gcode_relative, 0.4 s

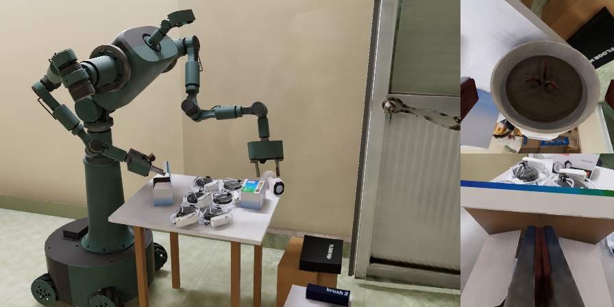R 128 -75 120, 73 49 -48, 56 -83 1, 0. L 488 208 53, 24 -39 -89, 74 66 -9, 86. Camera 1004 -1676 860, -32 88 -34, 94 34 0

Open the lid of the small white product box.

T1 G91 G1 X21.0 Y14.5 Z7.3
T2 G91 G1 X3.6 Y-6.2 Z-13.9 A0.0 B-0.1 C0.0 S86.0
